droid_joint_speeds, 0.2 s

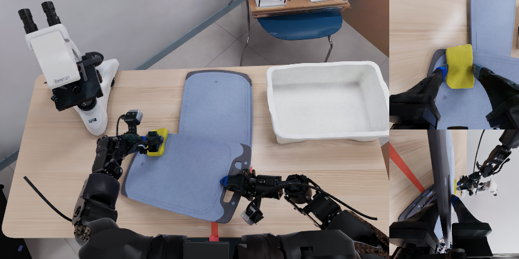R joints 6 45 -44 87 -66 -8 39, 213 -30 138, 21 88 -42, 16 39 91, 7. L joints -32 -28 30 41 -58 -21 43, 378 180 56, 41 -43 -80, -15 -90 40, 51. Camera -3 1 994, 40 5 -91, -1 -100 -6

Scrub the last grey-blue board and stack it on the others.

[0.00, 0.00, 0.00, 0.00, 0.00, 0.00, 0.00, 1.00, 0.39, -0.09, 0.00, 1.03, -0.01, 0.40, 0.17, 0.89]
